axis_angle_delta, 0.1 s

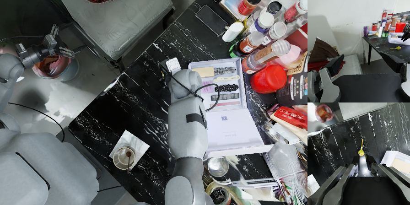R 545 -14 87, 9 26 -96, 95 -30 1, 21. L 417 349 150, 94 -22 -28, -23 -97 -1, 100. Camera 355 -130 1197, 7 7 -100, 70 -71 0

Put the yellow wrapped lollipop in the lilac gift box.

right position: 0.0 0.1 -1.9; rotation: -0.23 0.24 -0.94 3.2
